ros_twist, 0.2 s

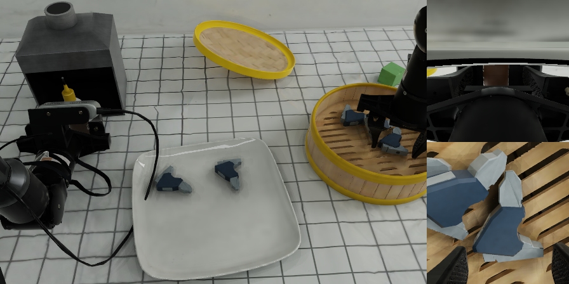R 420 -229 51, 6 -4 -100, -39 -92 1, 55. L 509 301 38, 98 1 -22, -1 100 0, 73. Camera -4 67 527, 68 -1 -74, -3 -100 -1

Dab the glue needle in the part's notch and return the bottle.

right_twist: {linear: {x: 0.003, y: -0.003, z: -0.005}, angular: {x: 0.00, y: 0.00, z: 0.00}}
right_gripper: {position: 0.055}
left_twist: {linear: {x: 0.000, y: 0.000, z: 0.000}, angular: {x: 0.00, y: 0.00, z: 0.00}}
left_gripper: {position: 0.074}
